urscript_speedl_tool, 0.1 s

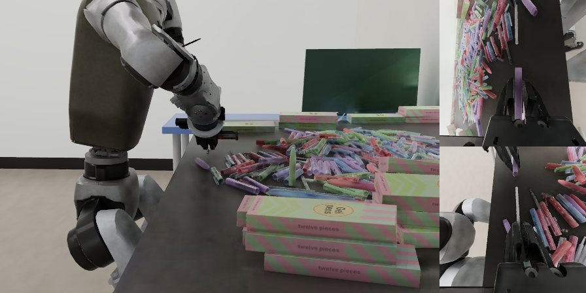R -24 219 995, 5 64 77, 100 1 -7, 4. L -20 222 1143, 47 67 -58, -78 62 8, 11. Camera 258, 0 22 98, 100 1 0

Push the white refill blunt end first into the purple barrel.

speedl(in_tool([0.003, 0.001, 0.003, 0.00, 0.00, 0.00]), a=5) # right
rq_move(255) # right
speedl(in_tool([0.016, 0.002, 0.011, 0.09, -0.01, 0.05]), a=5) # left
rq_move(255) # left
